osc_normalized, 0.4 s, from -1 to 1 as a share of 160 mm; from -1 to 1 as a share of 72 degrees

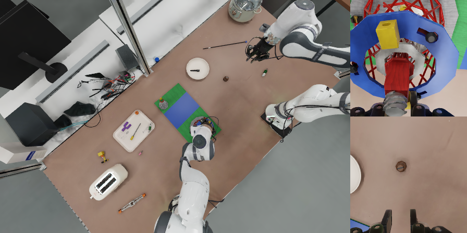R 439 -460 348, -1 15 -99, -91 -41 -5, 25. L 313 -37 158, 1 -49 -87, 100 5 -1, 22. Camera 409 205 1181, 10 -9 -99, -68 -74 0

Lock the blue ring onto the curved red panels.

[0.000, 0.000, 0.000, 0.000, 0.000, 0.000, 0.42, 0.005, 0.000, -0.002, 0.029, 0.004, 0.030, 0.46]
